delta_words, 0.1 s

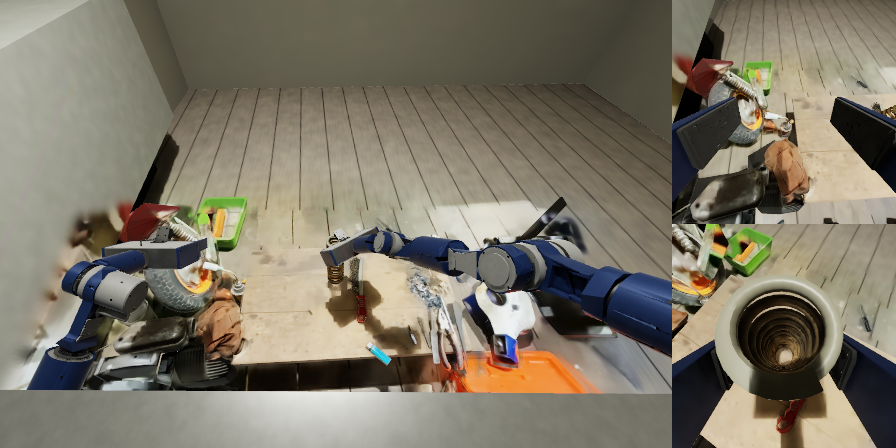R 0 737 556, -34 78 53, 84 0 54, 57. L -382 590 460, 1 67 74, 100 -1 -1, 86. Base. Camera 945, 0 74 67, 100 0 0

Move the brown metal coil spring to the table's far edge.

R right 1 up 18 away 23 tipaway 0 close 41 L right 0 B500500500
